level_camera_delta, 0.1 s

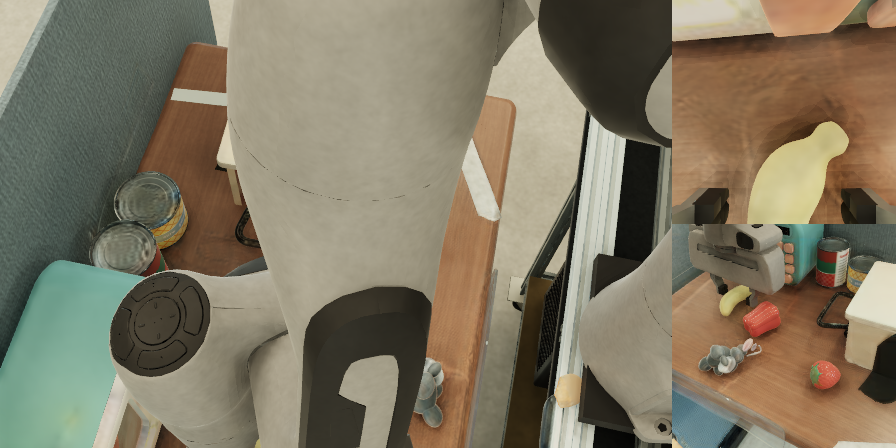R -78 776 168, 12 99 -4, 29 0 96, 62. Camera 796, 0 89 45, 100 0 0

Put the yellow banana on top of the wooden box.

R500500500500500500497
